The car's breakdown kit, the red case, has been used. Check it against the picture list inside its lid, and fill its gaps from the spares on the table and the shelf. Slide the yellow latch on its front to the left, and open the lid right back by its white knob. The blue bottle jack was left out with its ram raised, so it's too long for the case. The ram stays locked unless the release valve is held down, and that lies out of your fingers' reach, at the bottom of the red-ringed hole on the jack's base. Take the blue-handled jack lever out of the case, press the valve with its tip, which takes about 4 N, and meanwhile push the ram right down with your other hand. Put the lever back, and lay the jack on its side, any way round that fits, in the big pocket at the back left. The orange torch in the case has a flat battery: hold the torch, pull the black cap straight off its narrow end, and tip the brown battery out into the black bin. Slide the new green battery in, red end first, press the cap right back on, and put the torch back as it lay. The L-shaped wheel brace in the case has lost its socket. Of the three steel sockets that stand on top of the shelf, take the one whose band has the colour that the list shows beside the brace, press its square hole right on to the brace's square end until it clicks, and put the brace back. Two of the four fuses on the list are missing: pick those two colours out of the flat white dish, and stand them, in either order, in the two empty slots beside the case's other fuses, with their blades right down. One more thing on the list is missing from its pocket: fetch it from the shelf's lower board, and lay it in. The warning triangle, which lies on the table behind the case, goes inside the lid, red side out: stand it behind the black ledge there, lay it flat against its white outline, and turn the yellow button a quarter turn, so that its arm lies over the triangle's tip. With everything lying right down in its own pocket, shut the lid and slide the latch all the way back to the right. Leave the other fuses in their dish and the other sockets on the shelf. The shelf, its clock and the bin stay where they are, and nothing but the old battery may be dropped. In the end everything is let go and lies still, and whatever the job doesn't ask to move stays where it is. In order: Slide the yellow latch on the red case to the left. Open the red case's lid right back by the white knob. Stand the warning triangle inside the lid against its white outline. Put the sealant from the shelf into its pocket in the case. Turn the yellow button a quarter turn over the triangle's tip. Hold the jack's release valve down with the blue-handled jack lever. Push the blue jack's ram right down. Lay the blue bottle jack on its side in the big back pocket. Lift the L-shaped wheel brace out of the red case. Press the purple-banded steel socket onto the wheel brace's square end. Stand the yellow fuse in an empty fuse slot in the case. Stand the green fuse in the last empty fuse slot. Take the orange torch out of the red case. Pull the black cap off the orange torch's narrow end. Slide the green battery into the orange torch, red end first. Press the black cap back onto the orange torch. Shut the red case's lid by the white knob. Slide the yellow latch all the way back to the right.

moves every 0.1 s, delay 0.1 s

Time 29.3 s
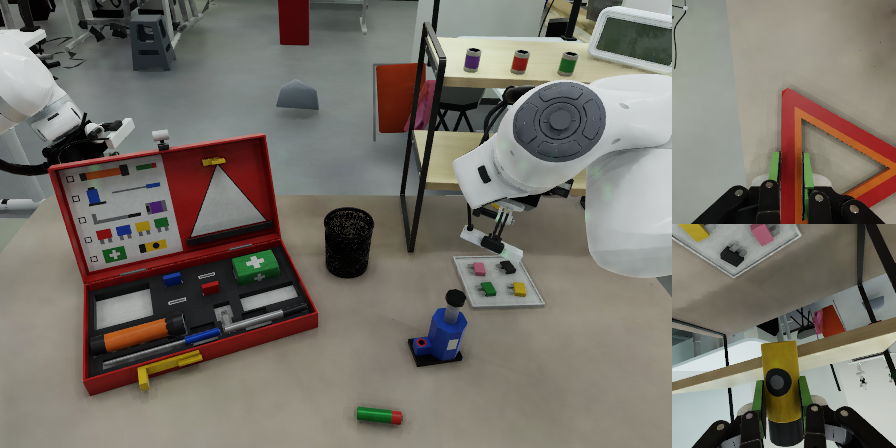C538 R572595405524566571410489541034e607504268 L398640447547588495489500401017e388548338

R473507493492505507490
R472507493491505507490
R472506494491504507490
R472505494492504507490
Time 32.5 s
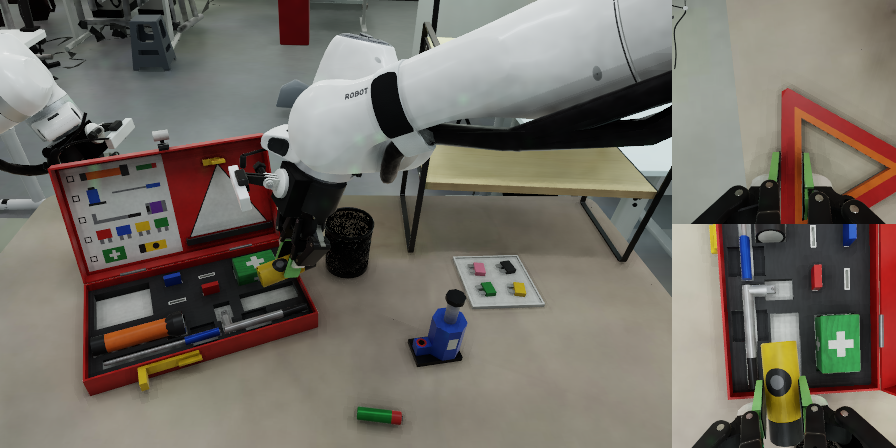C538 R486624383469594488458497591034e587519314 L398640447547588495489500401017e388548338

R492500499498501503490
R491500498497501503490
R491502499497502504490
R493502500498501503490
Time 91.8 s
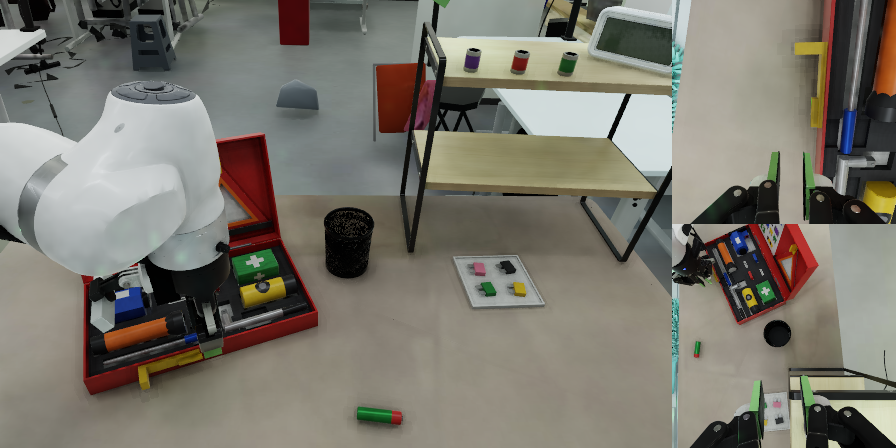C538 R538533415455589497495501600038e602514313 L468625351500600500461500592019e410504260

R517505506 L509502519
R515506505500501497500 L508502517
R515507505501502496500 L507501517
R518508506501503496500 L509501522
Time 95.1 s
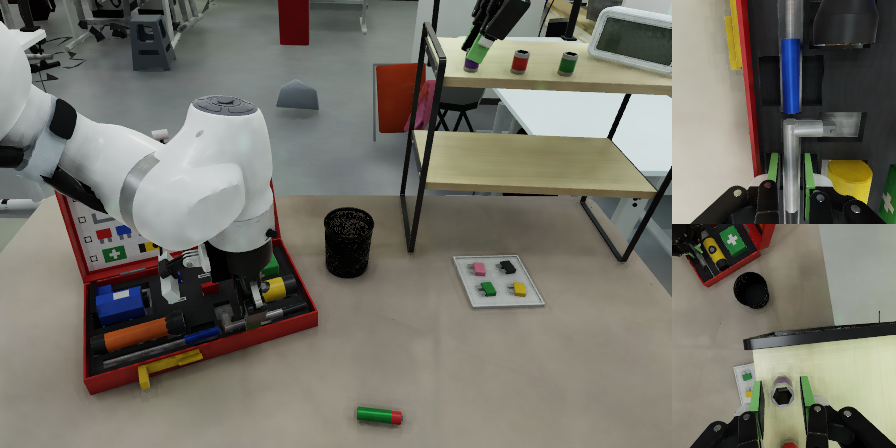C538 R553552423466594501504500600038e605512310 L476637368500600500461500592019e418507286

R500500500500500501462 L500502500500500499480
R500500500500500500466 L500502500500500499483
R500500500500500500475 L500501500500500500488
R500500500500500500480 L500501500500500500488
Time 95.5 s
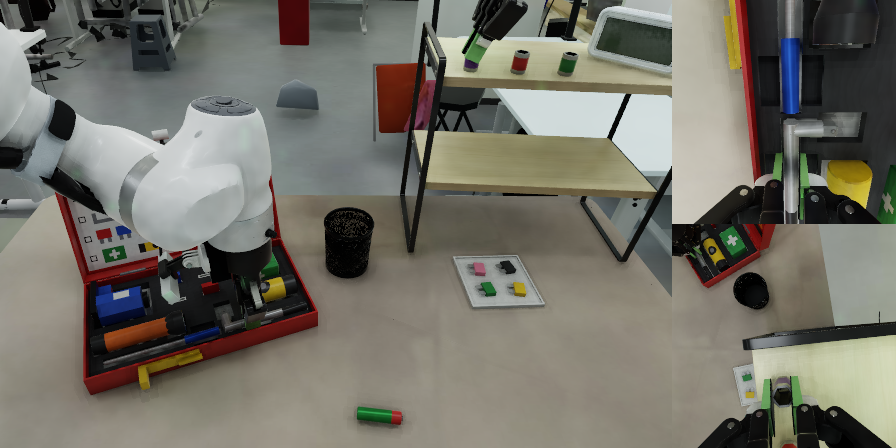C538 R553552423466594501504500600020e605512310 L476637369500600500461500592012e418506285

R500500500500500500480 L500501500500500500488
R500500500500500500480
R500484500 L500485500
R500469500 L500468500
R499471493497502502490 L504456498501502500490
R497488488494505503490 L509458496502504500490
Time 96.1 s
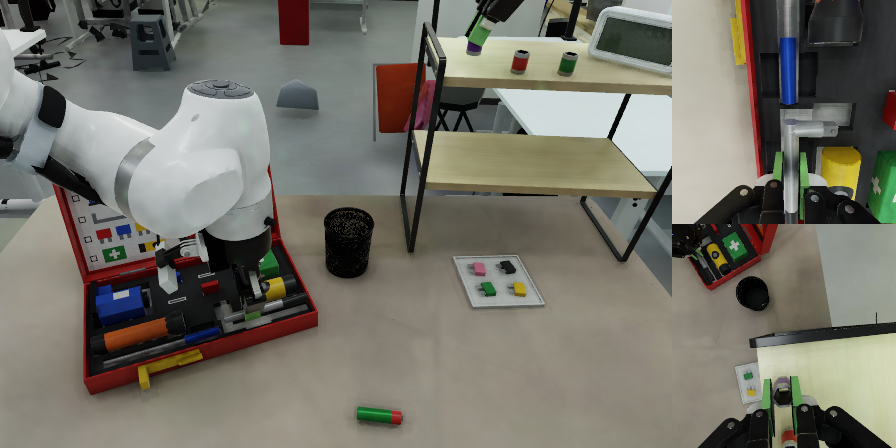C538 R553543421465594501505501600020e605512311 L476627369500600501462499592012e417506282

R496501489494504503490 L511475496502504500490
R496503487495504503490 L515477496503506500490
R496505485495505504490 L519474495505509500490
R497509484494505505490 L525470492507510500490
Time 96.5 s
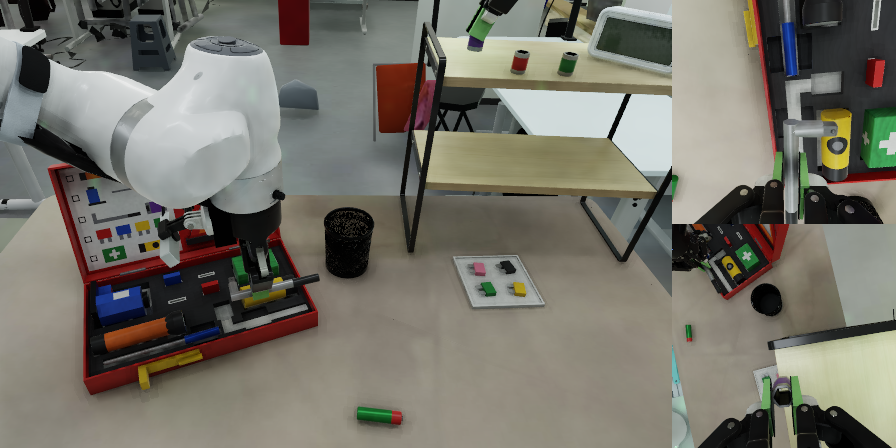C538 R552544416461592495512510599020e605512309 L483617368501600507471494596012e416504275

R498506490496503503490 L514481494504506501490
R497505490496504503490 L513482496504506501490
R496506488495505504490 L516477497505508501490
R496509483494505505490 L524468494508510500490
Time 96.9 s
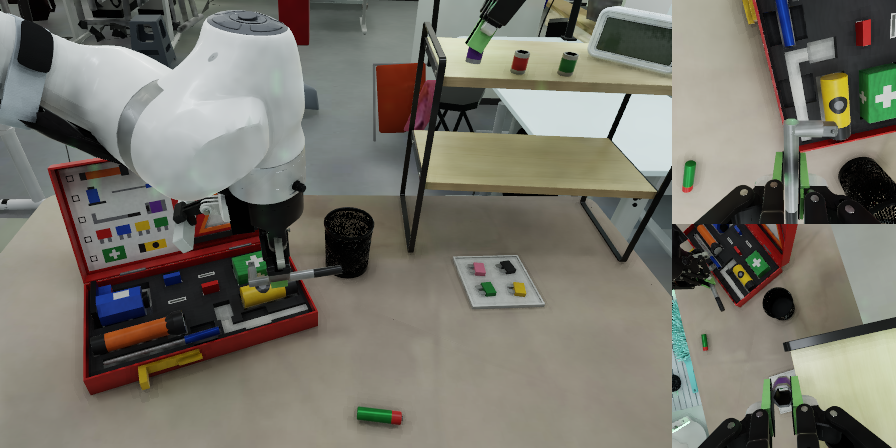C538 R551547411456589492517518597020e606510305 L491609366502599514482486597012e415504270

R498506490497503503490 L513479494504506500490
R497505490497504503490 L512482497504506500490
R495506488495505504490 L517478497505508500490
R496509484493505505490 L525468494508510500490
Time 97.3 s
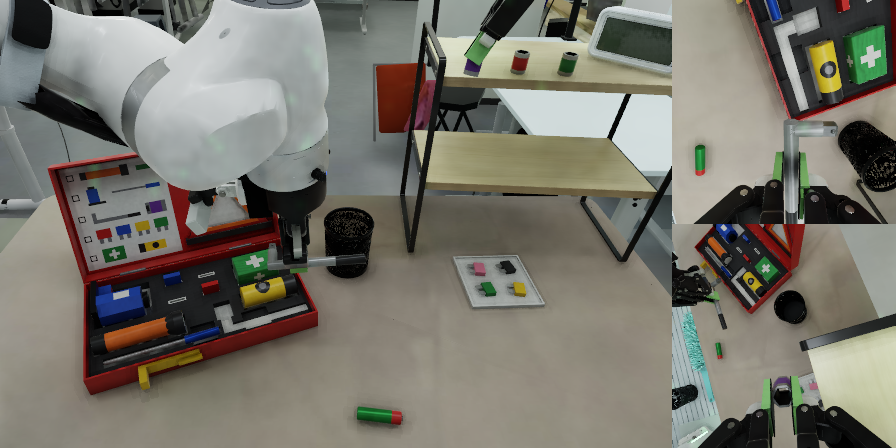C538 R549550406451587488522525594020e607508301 L498600365505597522494478597012e414504266

R498506491496503503490 L513479494504506501490
R497506489496504503490 L512482496504506501490
R495507484494506504490 L519478497506510500490
R495509483494506504490 L522475494507509499490
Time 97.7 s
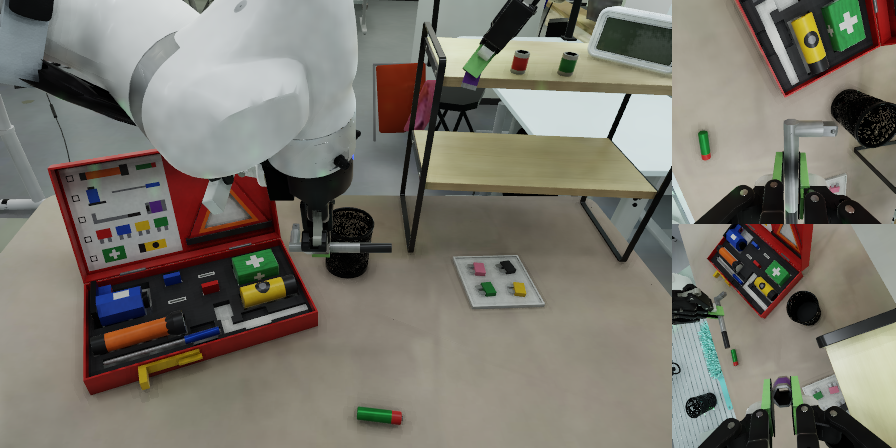C538 R548553401446583485527534590020e608506296 L506591363508595529507470595012e414504264

R496509483494506505490 L517479494508510500490
R494510479492507506490 L516482497510513501490
R494514476491508507490 L521481495511516500490
R494513476491509507490 L520482493511515500490
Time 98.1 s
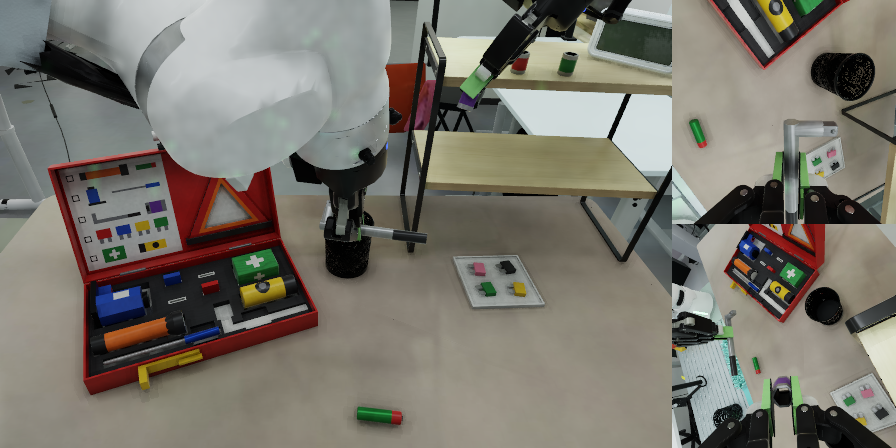C538 R546557393439577481532546583020e609505289 L514584361514591539524458588012e413504261

R493512476491509507490 L521484495511515499490
R494512476491509507490 L523486494511515499490
R493513476491509507490 L525490493511516500490
R493513477491508507490 L525493494511516500490
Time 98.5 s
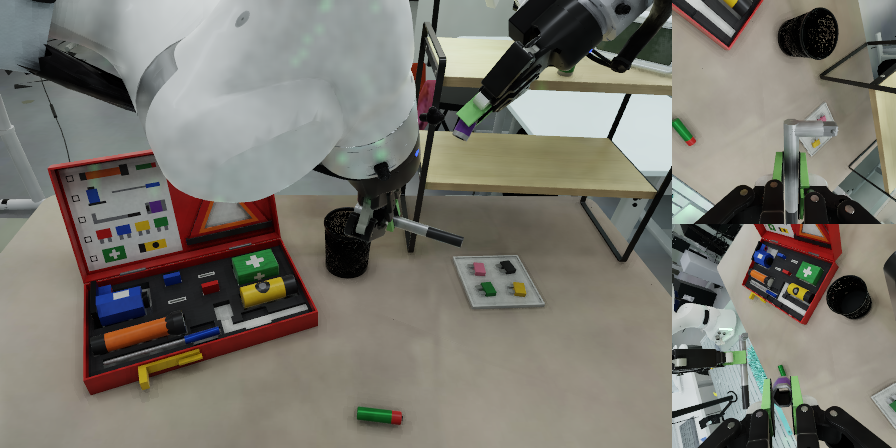C538 R544562383430568479537560571020e610504281 L524578358525584549543445572012e413504260

R494512479492507506490 L524499494509514499490
R495509482493506505490 L520503497508511499490
R495506485495506504490 L516503497507508500490
R497503492498503502490 L509500499504504500490
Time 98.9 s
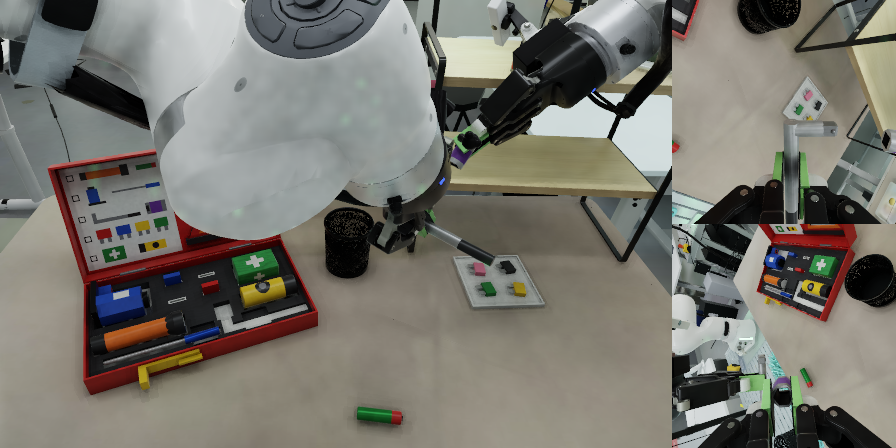C538 R542566375423560479539570560020e611503274 L533580356534577553555438556012e414504261

R498503494499502501490 L506500500502503500490
R497503494498501501490 L506501500503503500490
R497504492498502502490 L507503499503503500490
R498503493498502502490 L506502499502502500490
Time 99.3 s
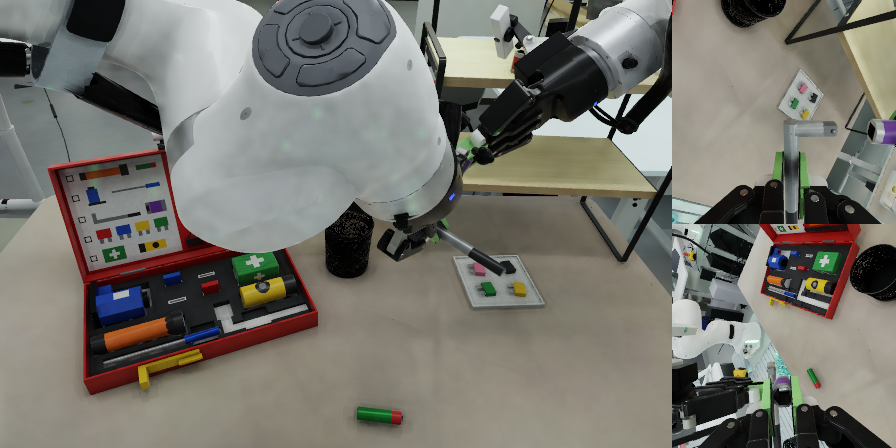C538 R541568372422559480539572558020e611503271 L536581355537576554557436551012e415504263

R498502494 L505500500502502500490
R498503494499501501490 L506501500502503500490
R497502494499501501490 L507501500503502499490
R499501496 L504500501
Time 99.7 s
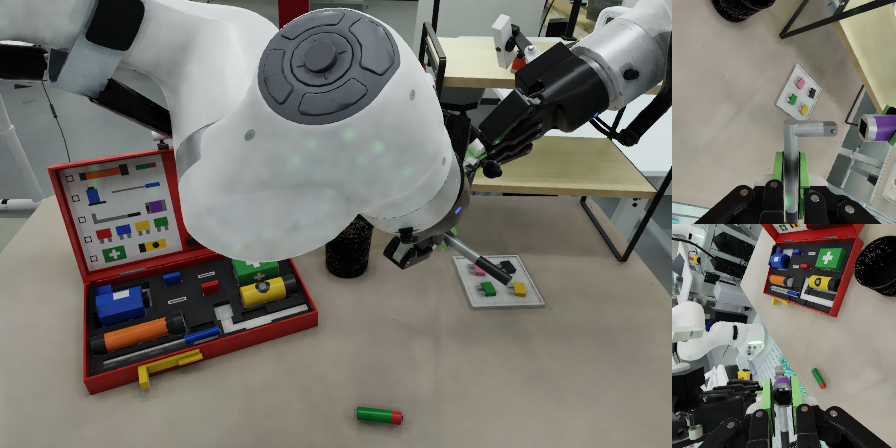C538 R541569370421557480539573556020e611503269 L538582355539574554559435547012e416504264

hold
L499497501
L499497501
L499498501
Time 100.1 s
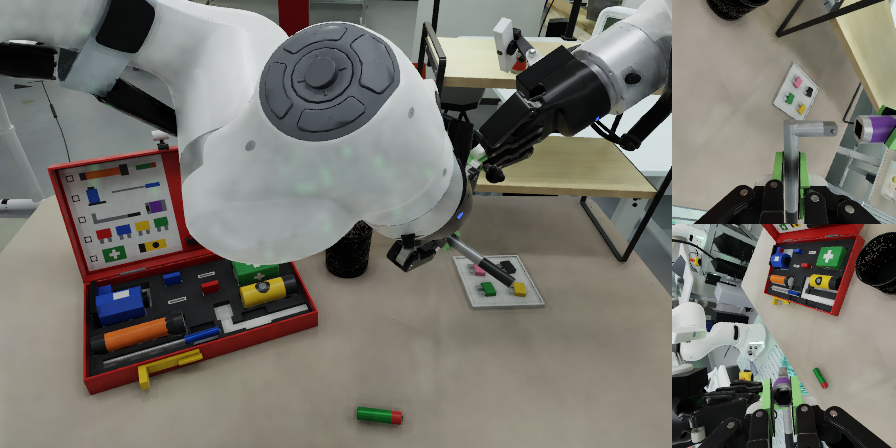C538 R541569369420557480539574555020e611503269 L539582355539574555559434546012e417504264

L499499500
hold
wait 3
R495504498
R492506495
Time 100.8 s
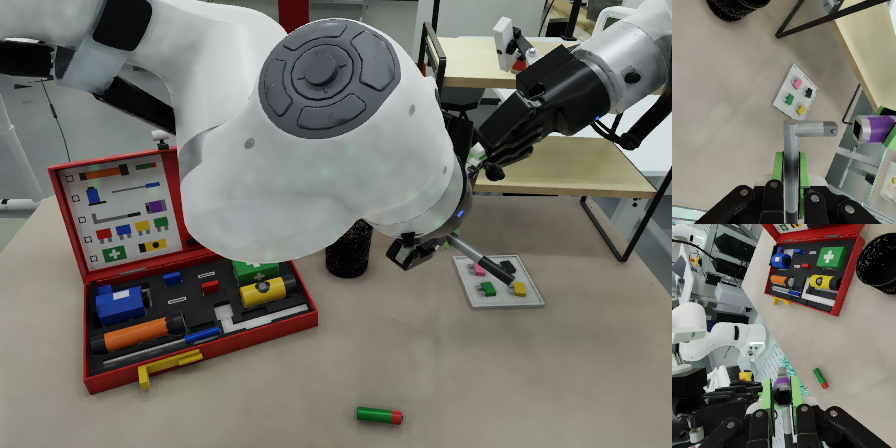C538 R541569369420557480539574555020e611503268 L539582355539574555559434547012e417504264

R493506495
R496504497
R498503497
R497505497
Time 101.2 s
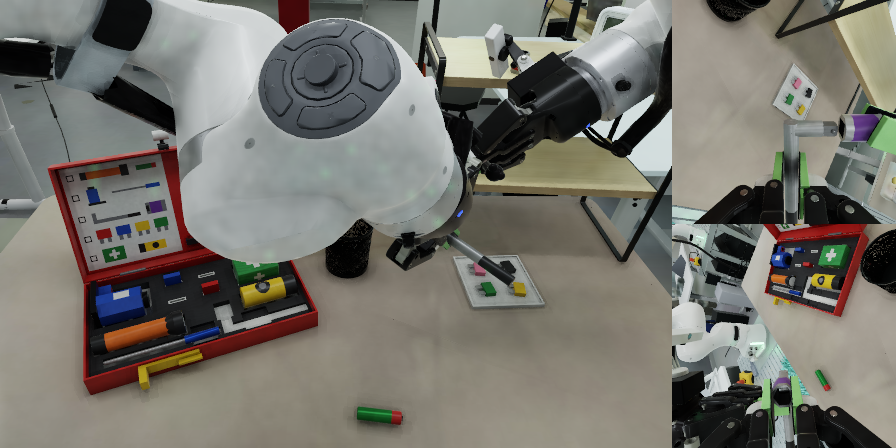C538 R538571368420557480539574555020e611503268 L539582355539574555559434547012e417504264

R496505497
R496504497
R497505496
R496505496
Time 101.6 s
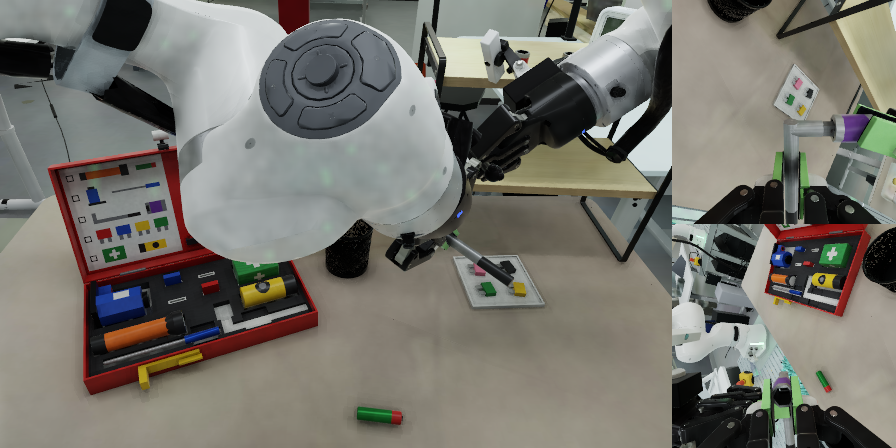C538 R537572367420557480539574555020e611503268 L538582355539574555559434547012e417504264

R496505496 L501499501
R498504499 L500500501
R499503498
R500502498
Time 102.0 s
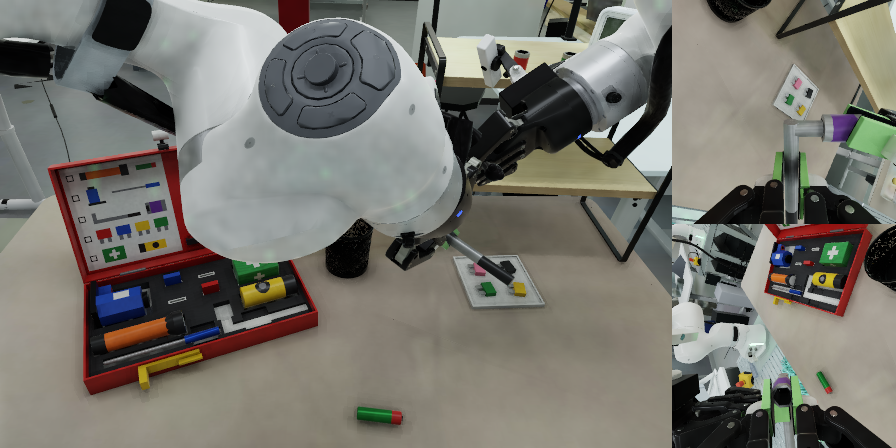C538 R536573366420557480539574555020e611503267 L539582355539574555559434547012e417504264

R500502498
R500502498
R500502498
R499502499
R499501499
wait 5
R500501499500501500516
R500501499500501500516
R500501499500500500516
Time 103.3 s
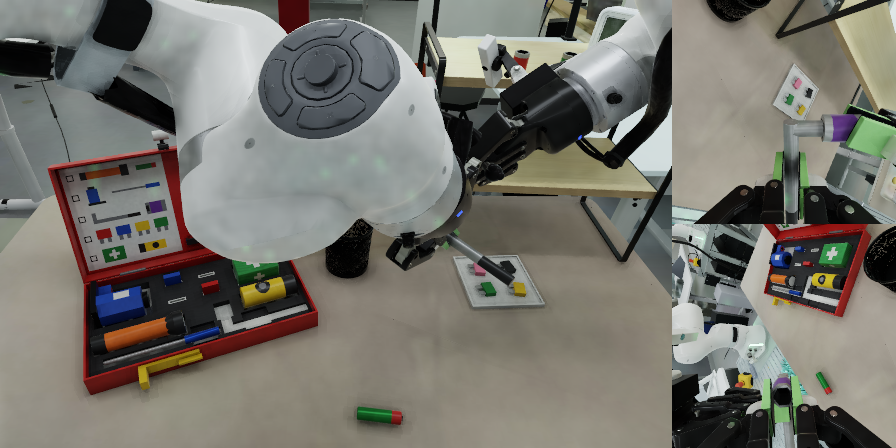C538 R536574366420557480539574555028e611503267 L539581356540573556558433546012e417504264

R501498502500500500508 L498506498
R509489507 L498506497
R517484510 L499501499
R521488513497504499500 L490508498497497501490
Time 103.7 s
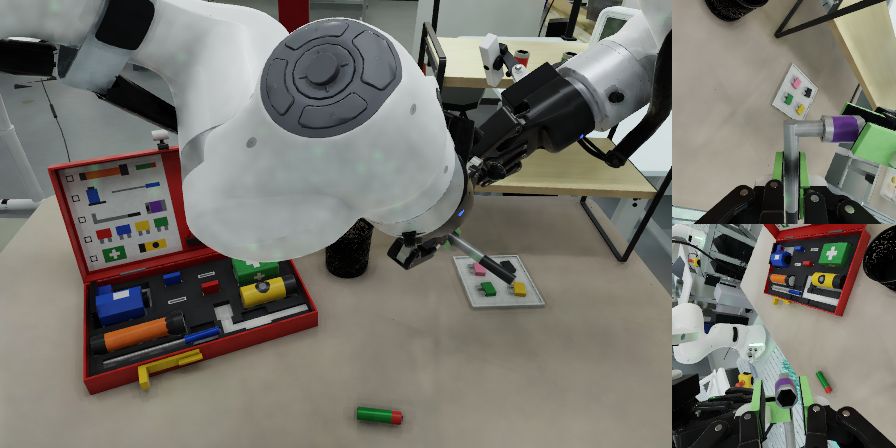C538 R538572367420557481539574555036e611503267 L539582355539573555559434546012e417504264

R519498512495508497500 L481516497495494501490
R512514508493513496500 L476520499493490501490
R508520506492515495500 L476517503492488500490
R506523504492516495500 L476516506491486500490
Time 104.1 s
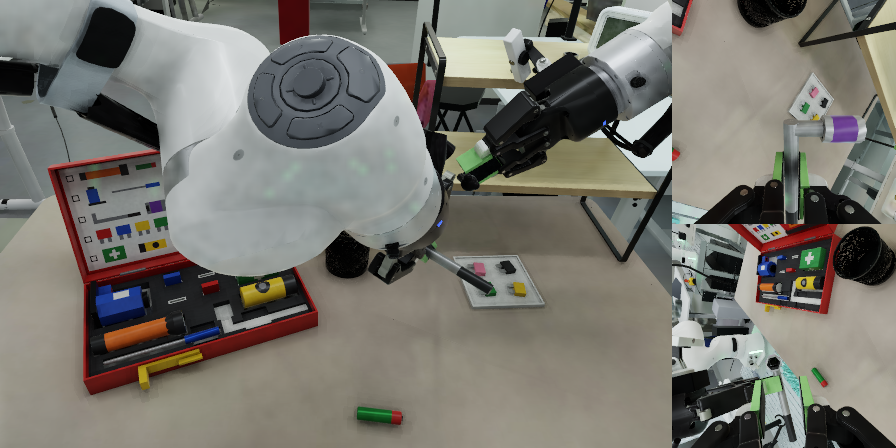C538 R545574372421560488551576540036e611503266 L531589355531579553552439560012e416504263

R505522506492516495500 L476517506491486500490
R506521508491516495500 L476518505491487501490
R507522508491516495500 L477516506491487501490
R508521509492516494500 L476516506490487500490
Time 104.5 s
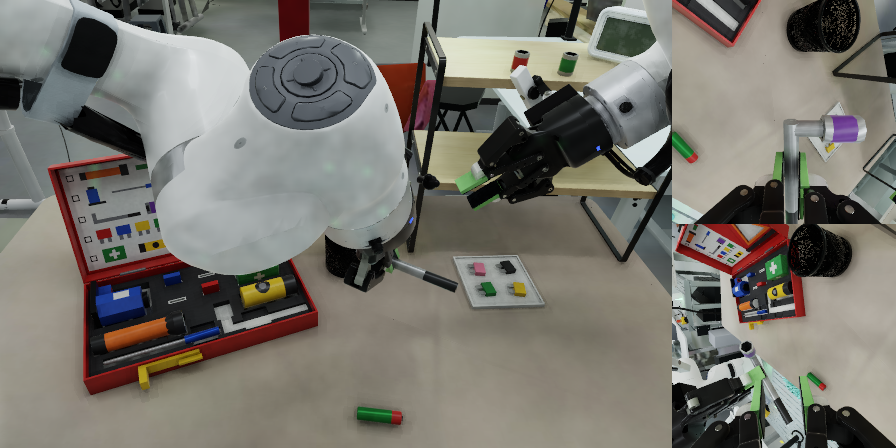C538 R547584375424565498564575516036e610504264 L520596358521585548538448577012e415504263

R508521509492516494500 L477518505490486500490
R508520510492516494500 L477519505490486500490
R509520511492516494500 L478518506491487501490
R511520513492516494500 L478517506491487501490
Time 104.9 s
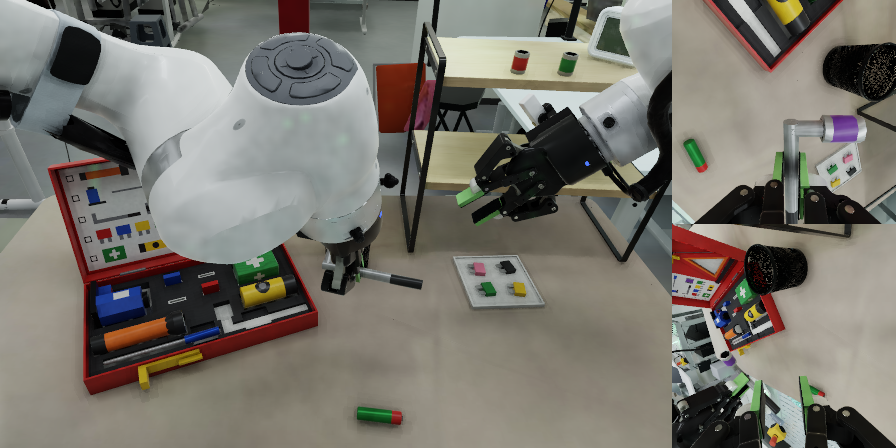C538 R551592380430571507571570491036e609504264 L511603360513591539521459589012e415504265

R511519514491516494500 L477516506491487500490
R512517516491516494500 L478516505490487500490
R513516517492515493500 L477517506490487500490
R514514518492515493500 L477518505490486501490
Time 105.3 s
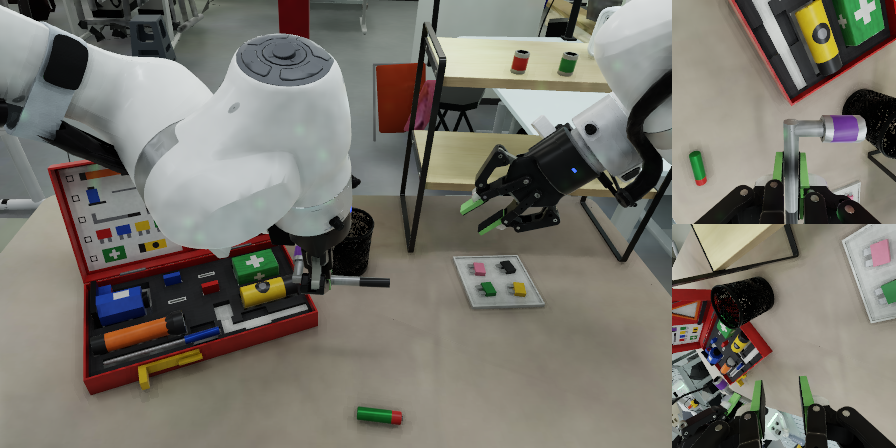C538 R555600386439578513572561466036e607504268 L500610363506596528502472596012e416504268

R515513519492515493500 L478517506491486501490
R516511520492516493500 L478516506491487500490
R517510520492516493500 L479516506491487500490
R518509518492516493500 L478517505490487500490
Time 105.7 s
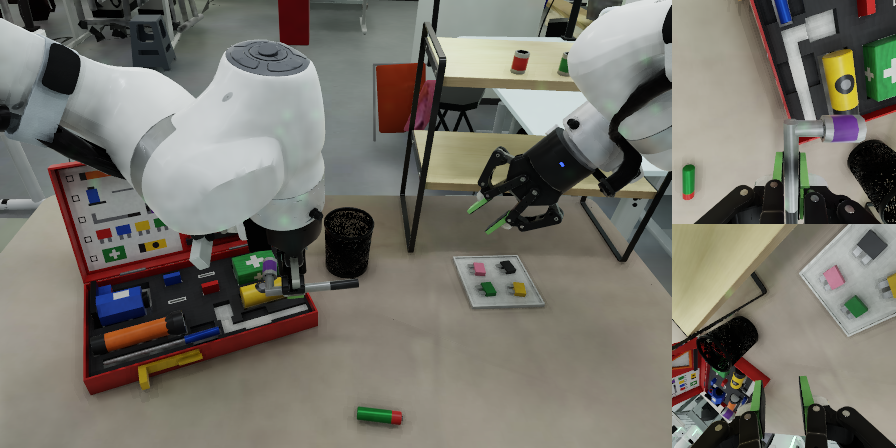C538 R562605393451585516566549443036e606503273 L491617365502599516482485597012e417504273

R520509518492516493500 L479517505490487501490
R521511515492516493500 L478517506491487500490
R522513512492515493500 L478517506491488500490
R521516506493515493500 L478517506494492500490
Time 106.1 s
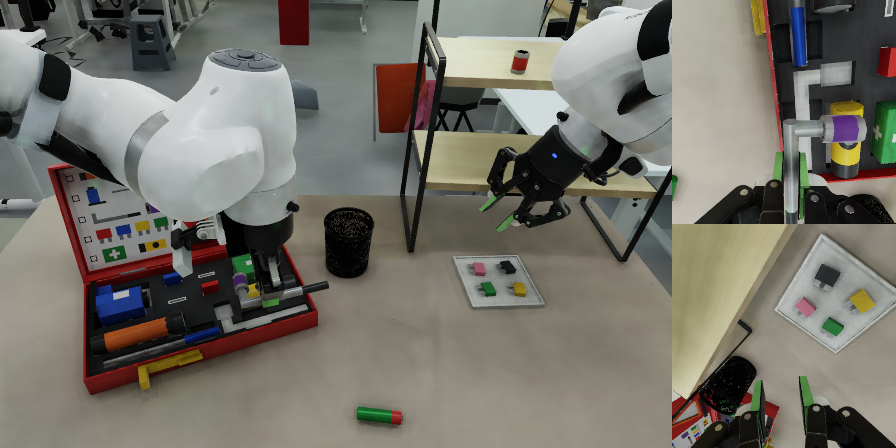C538 R570610399463591515555535424036e606504279 L481624367500600503464497593012e417505278

R520518501493516493500 L478516506496496500490
R517522495493516492500 L488509503
R516523493493516492500 L497504500
R512520493494517493500 L503500498
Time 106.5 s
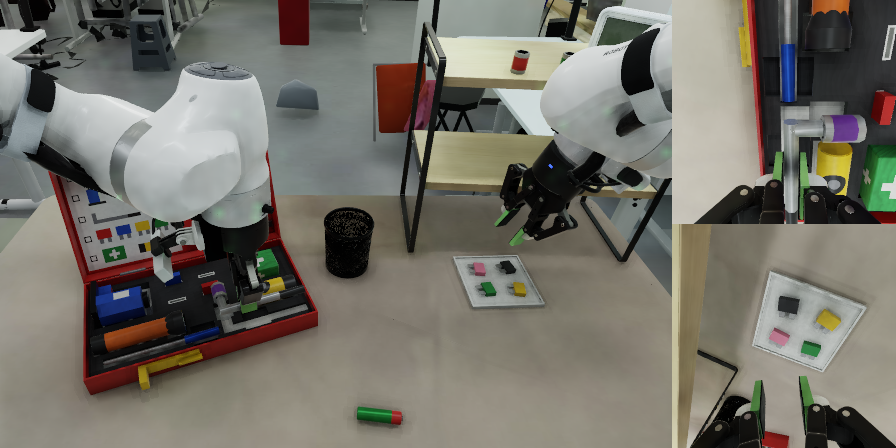C538 R577618398476596512538521410036e606504282 L475628369500600500460500592012e417505281

R510517494494517493500
R507514494494516493500
R506512495494516493500
R504506498497510496500
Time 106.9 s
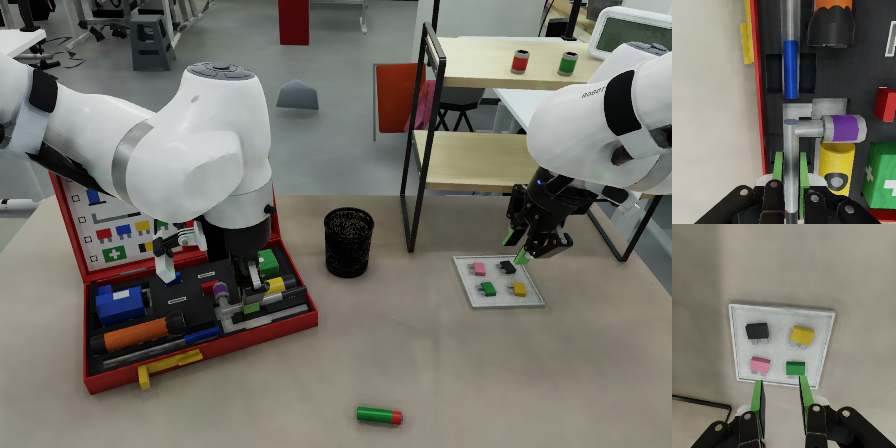C538 R581625395487599508516510402036e605504285 L476628369500600500460500592012e417505281

R503505499497508496500
R503505498496510496500
R503507497495510495500
R502503500498506497500
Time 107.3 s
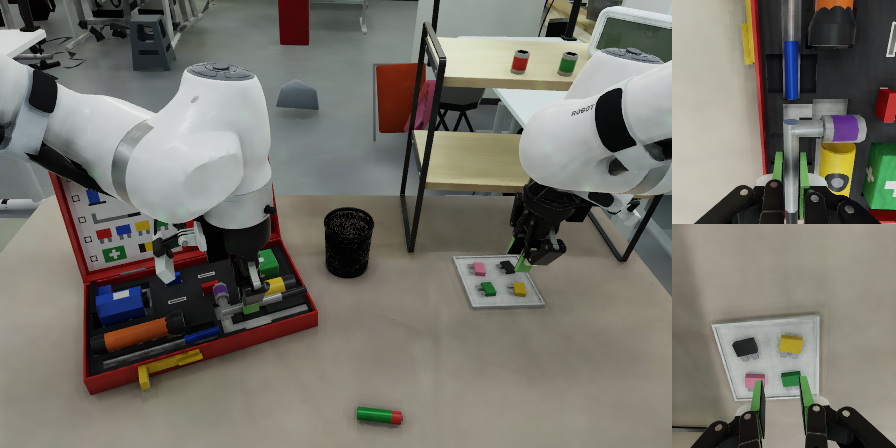C538 R581627393493600504504505400036e605504287 L476628369500600500460500592012e417505281

R503503499498506497500
R503505498497508497500
R503507497497508496500
R503505500497507497500
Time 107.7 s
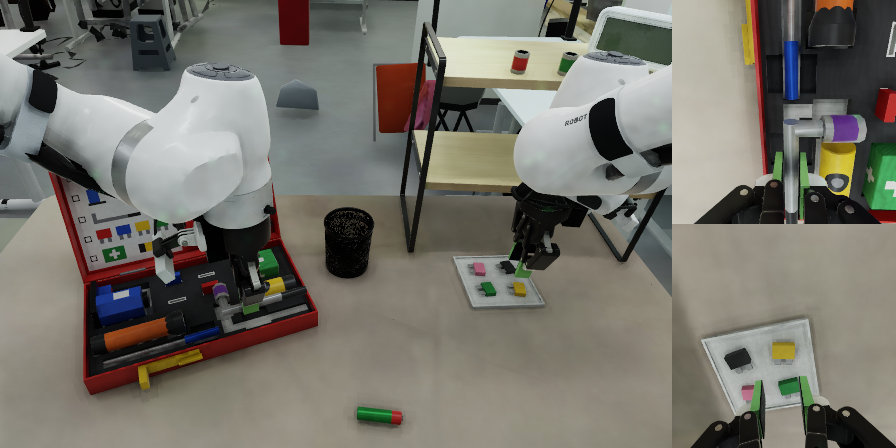C538 R582629392498600501494501400036e606505289 L476628368500600500460500592012e417505281

R502502500498504498500
hold
hold
hold
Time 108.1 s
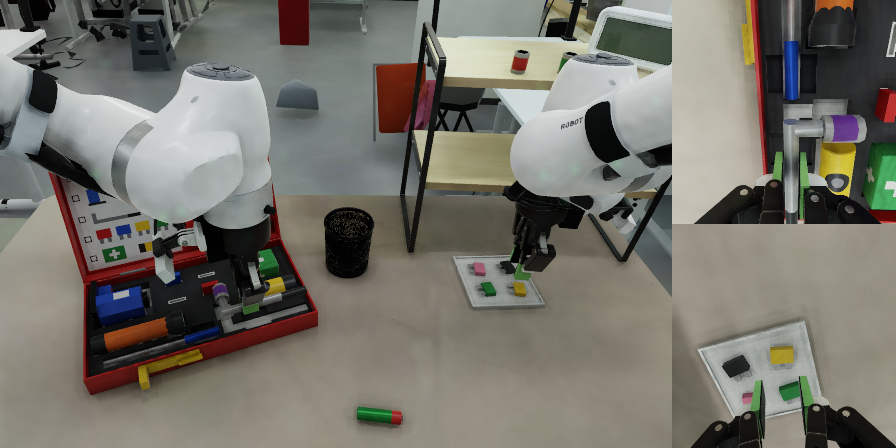C538 R583630392499600499491499400036e606505291 L476628368500600500460500592012e417505281

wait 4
R501510499500501500500
R501521499500503500500
R500527500 L500506500
R500523501501502500500 L500511500
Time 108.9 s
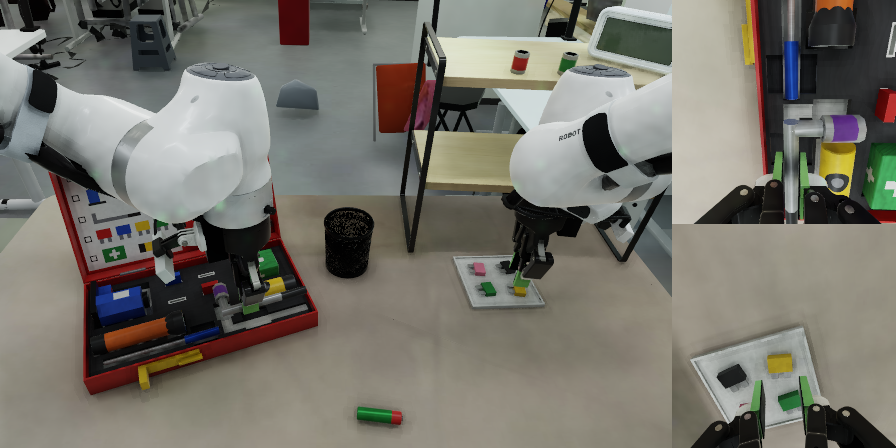C538 R583637392500600499488499401036e607506293 L475629368500600499460500592012e417505281

R500515500 L501514501
R500509500 L501509503
R500504500 L500507502
L500507502
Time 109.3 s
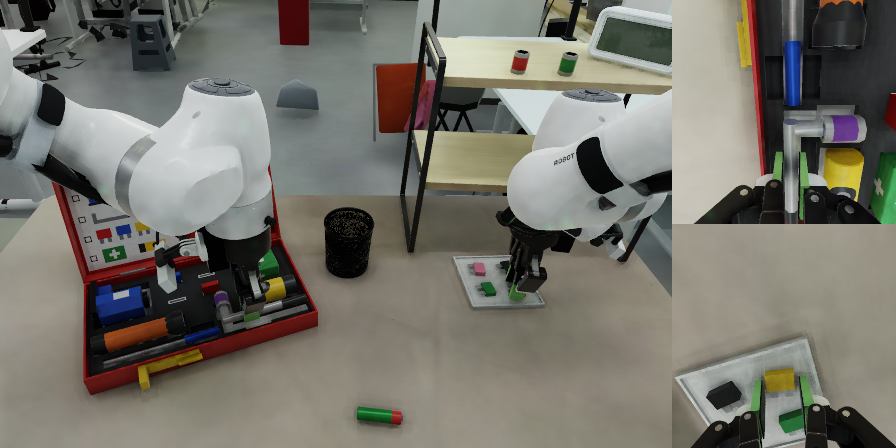C538 R583641392500600500487500401036e608507297 L475632368500600499461501592012e418506283

R500500500 L500510501
L501509502
L500507502
R500501500500500500464 L501507502
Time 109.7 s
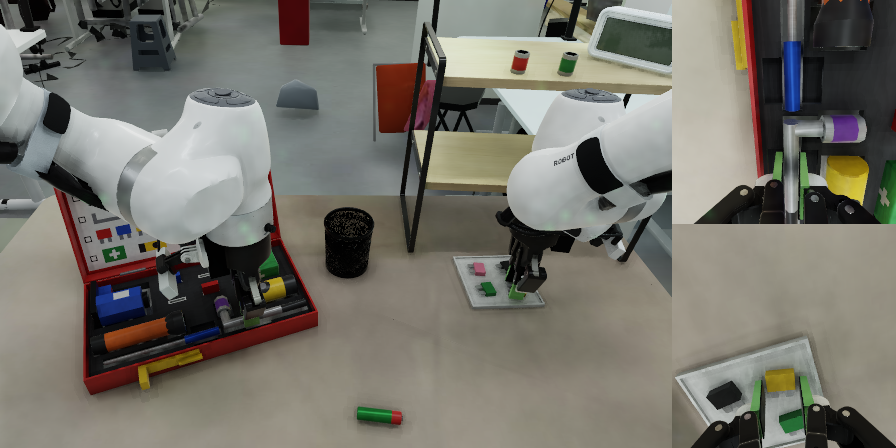C538 R583641392500600500487500401036e608507297 L475636368500600499461501592012e418506285

R500501500500500500464 L500508501
R500501500500500500468 L501506501
R500501500500500500475 L500503501
R500501500500500500475 L500502501
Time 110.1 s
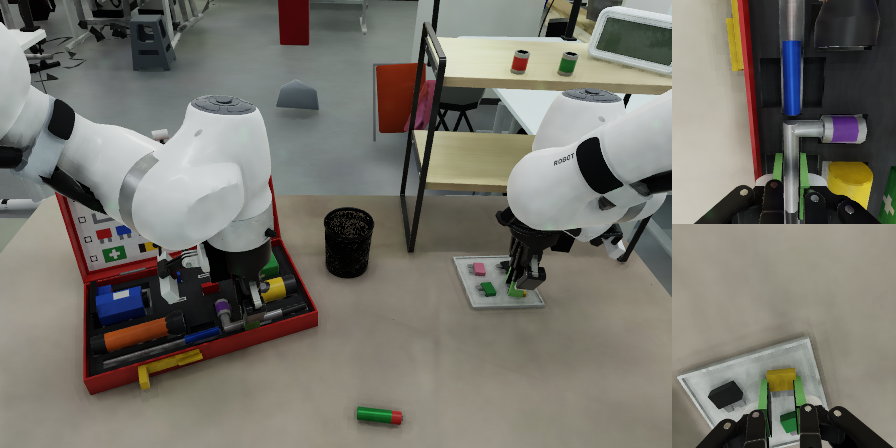C538 R583641392500600500487500401025e608507297 L475637368500600499460501592012e418507286

R500501500500500500475 L501502501
L501502501
L501502501
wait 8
L500501501501500501514
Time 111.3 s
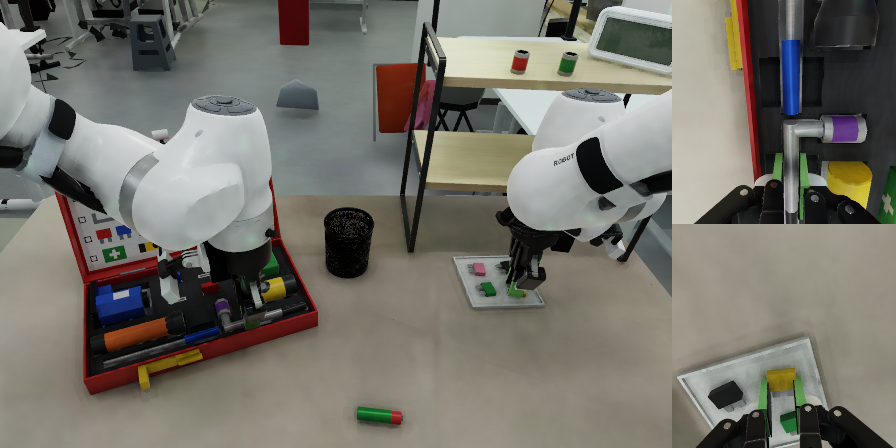C538 R583641392500600500487500401025e608507297 L475637368500600500460500592012e418507286

L500501501501500501507
L500500500500500500507
hold
L500483499
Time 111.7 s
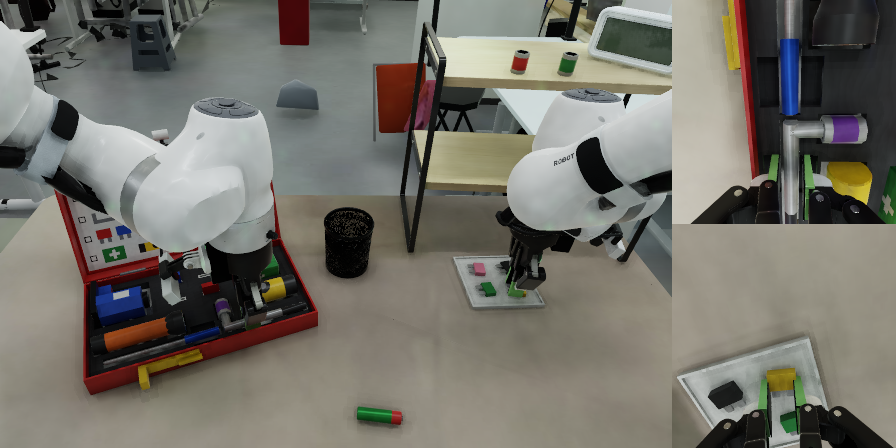C538 R583641392500600500487500401025e608507297 L476638369500600500460500592018e418506285

L500468500
L499469499
R500485500 L502476497500506498505
R499469500 L506481498501511495505
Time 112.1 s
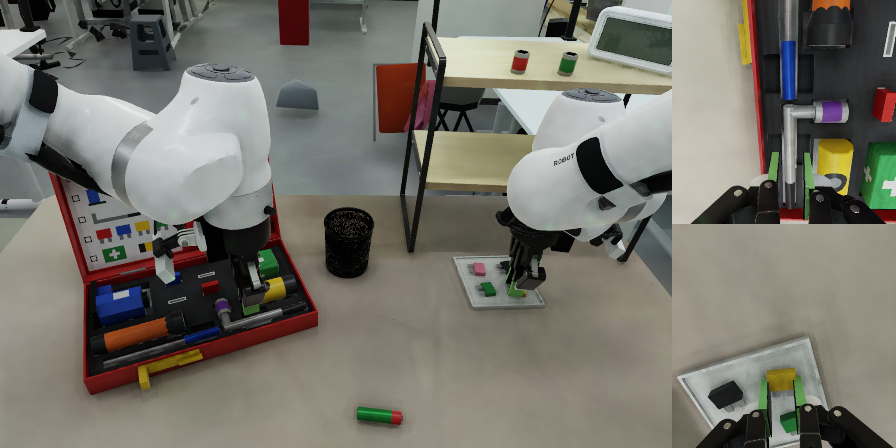C538 R583640392500600500487500401025e607506295 L476628369500600500464500593019e416505279

R491462496502494499490 L508479498503514493500
R483469491504487499490 L508484496503516492500
R477486488506484500490 L510492495503517491500
R479490489507483500490 L509492498503517491500
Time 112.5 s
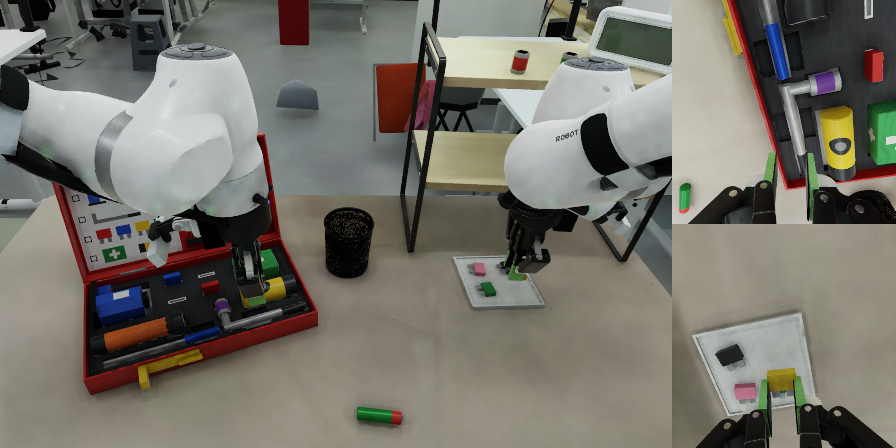C538 R578629389501600505502505400025e604504285 L480622368512599503486498599024e415504275

R478490489508483499490 L509488497503517492500
R476490489508483499490 L510488496502517492500
R477490489507483500490 L510490497503517491500
R478491489507483500490 L509490497503518491500
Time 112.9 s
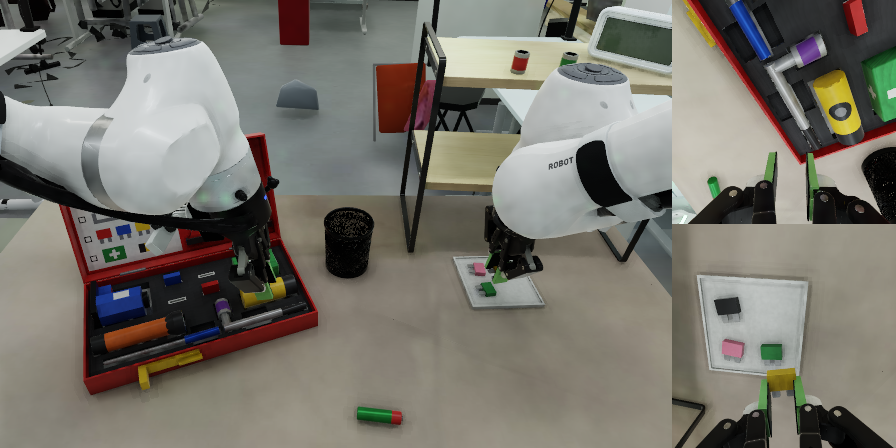C538 R568626385499599516528515405025e602504276 L484618368524597503510494599024e413504273

R478490490507483499490 L509489496503517491500
R478490488507482499490 L510488496502517491500
R477490489507482500490 L510488496502518491500
R478490490507483500490 L511488497502518491500
